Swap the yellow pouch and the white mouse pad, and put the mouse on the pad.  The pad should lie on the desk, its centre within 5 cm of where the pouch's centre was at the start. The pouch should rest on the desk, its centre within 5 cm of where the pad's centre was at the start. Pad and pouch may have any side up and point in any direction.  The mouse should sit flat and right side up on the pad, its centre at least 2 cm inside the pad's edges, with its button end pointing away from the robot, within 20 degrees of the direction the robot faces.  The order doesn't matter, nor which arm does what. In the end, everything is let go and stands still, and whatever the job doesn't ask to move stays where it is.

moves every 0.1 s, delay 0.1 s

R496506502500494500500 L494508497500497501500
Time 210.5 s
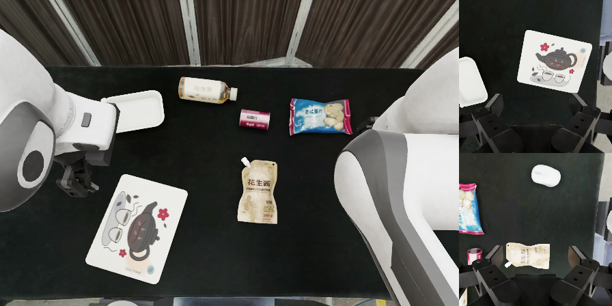C569 R561639296501600502497502400085e557555177 L437638299500600501496501400085e431557179

R493511504500489500500 L489516494500493501500
R489518506500485500500 L483524491500491502500
R490520507500483500500 L481526491501490502500
R489520507500482500494 L481526491501489503500
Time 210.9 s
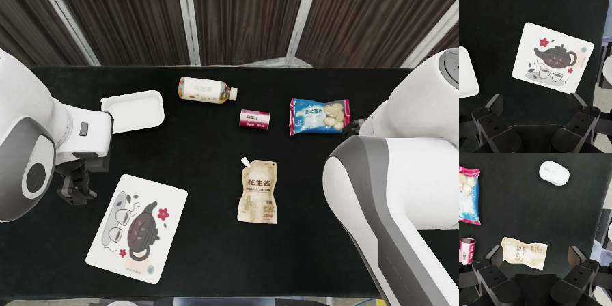C569 R557644297501600502515502401085e558554179 L432645296498600500506500400085e433557179

R489519507499482500494 L481526491501489502500
R489519508499482500494 L481526491500490502500
R489520508500482500500 L481526491500490502500
R489520508500482500500 L481527491501490503500
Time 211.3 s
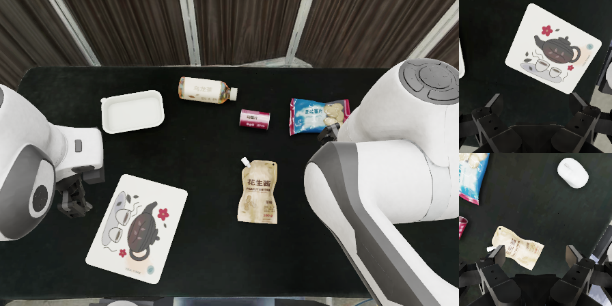C569 R552652300501600501541501409078e561552185 L424656292495600500522501402085e436557178

R489520506500482499500 L481527492501489503500
R489519508500482500495 L481526491501489503500
R489520507500482500495 L480526491501490502500
R489520507500482500494 L481526492500490502500
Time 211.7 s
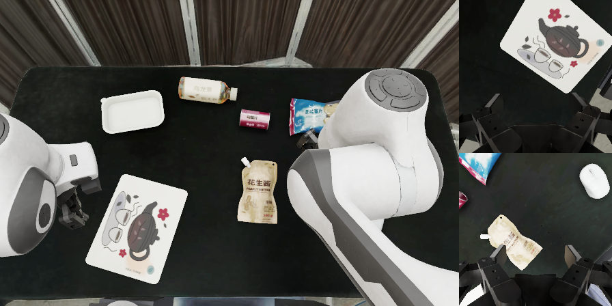C569 R547660303501600501564500423074e562550193 L416667288492600500537503407085e440556181

R489519507500482500500 L481527491499489502500
R489519508500482500500 L481527492497489502500
R490520508500482500500 L480527491495490502500
R489520508500482500500 L480526491495490502500
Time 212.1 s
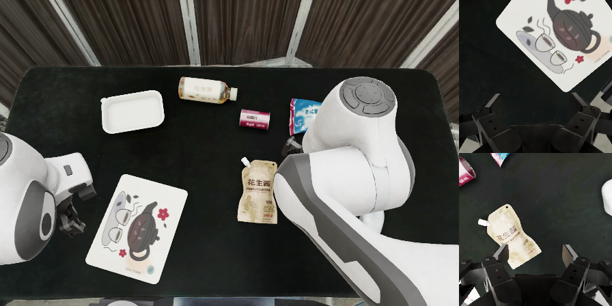C569 R542668305501600501583500444070e562548202 L409678284490599496552502415085e441553190

R488519507499482500500 L480525493496489502500
R488519508499482500494 L481525492498489502500
R488519508500483500494 L481527491498490502500
R489520508500483500493 L481527491499490502500
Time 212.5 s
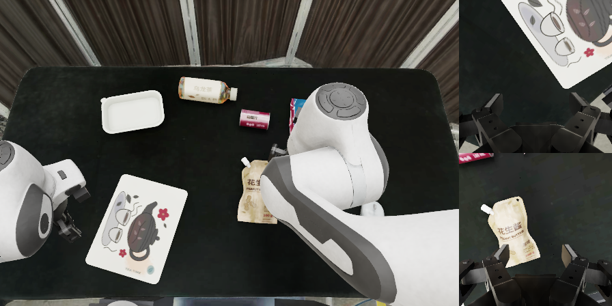C569 R537676308501600501595499468067e560548211 L401688280489599489565499424085e439549205

R489519507500482500500 L481527492499490502500
R488519508500482501500 L483522494500491502500
R488520508500482501500 L486518495501493502500
R488520507499482500500 L492509498501496502500
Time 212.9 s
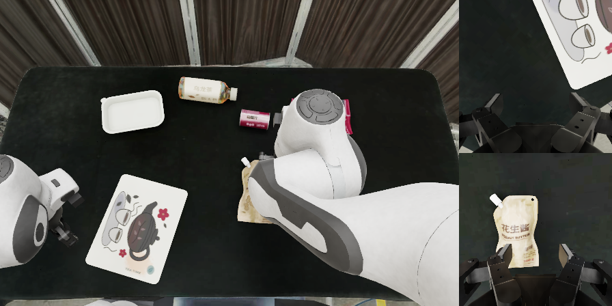C569 R532684310501600501600499495062e557548221 L394698277489598486575500434085e433548219

R488519508499482500500 L496504499
R487519509500482501494
R488520508500483501494
R488520507500483500493
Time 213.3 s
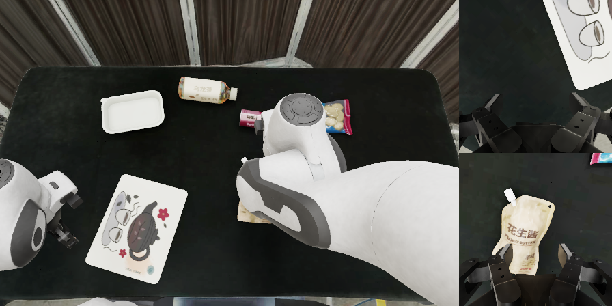C569 R528691313500600501597500522058e552550230 L392700276488598487577501436085e431548221

R488518507500484500500
R492511505500490501500
R495510503499492501500
R495508504500491500500
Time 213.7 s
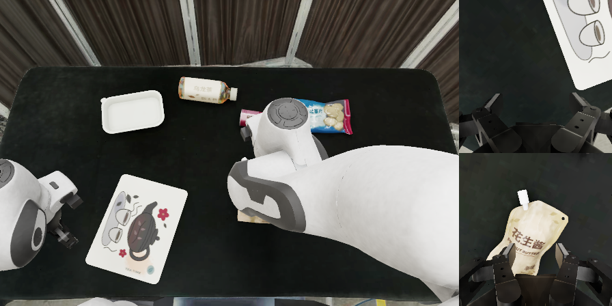C569 R524698315500600500591500541053e548553238 L392700276488598487577501436085e431548222

R493510504500492500500
R495509504500493500500
R498505502500495500500
R498505503500496500500
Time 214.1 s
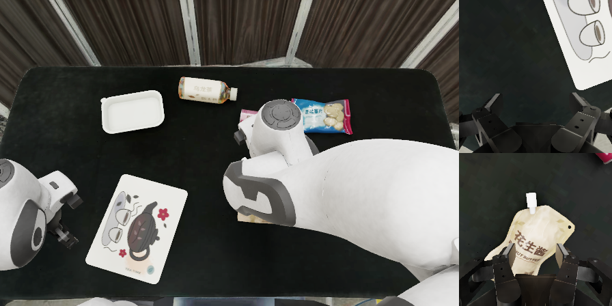C569 R522701316500600500586500551053e546554241 L392700276488598487577501436085e431548222

R497506502500495500500
R496508503500494500500
R497506503500496500500
R499503502
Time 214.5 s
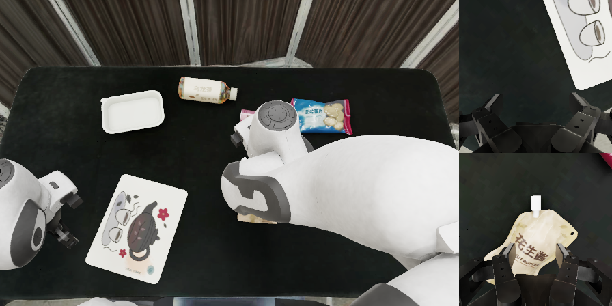C569 R520703316500600500582500557053e545555243 L392700276488598487577501436085e431548222

hold
hold
hold
R495502508 L501509502501500500500
R490503515 L501517505502500501500
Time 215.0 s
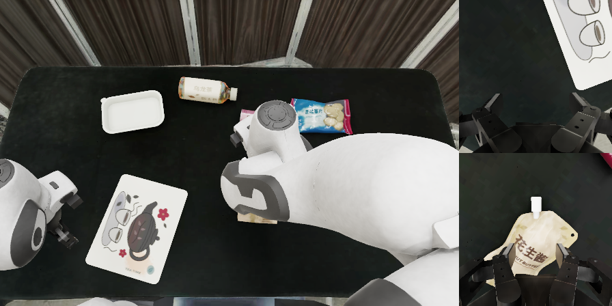C569 R520703317500600500581500558053e545556244 L392701276487598487577501436085e430548223

R485505522 L501527507507501503500
R484506523 L499529508510501505500
R484508522 L499525504510501504500e456513529
R487509518 L500523503507501502500e461514526
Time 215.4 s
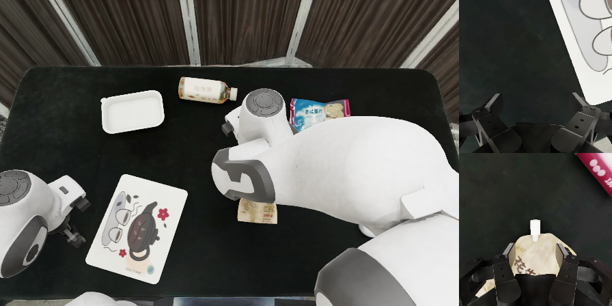C569 R514705325500600501581500558053e542559250 L392709278484598494576509436085e420550232

R490509513 L502521502506501500500e467514524
R495509506 L501516499505500497500e474511517
R497510502 L499508500504500497500
R499510500 L498501502503500497500
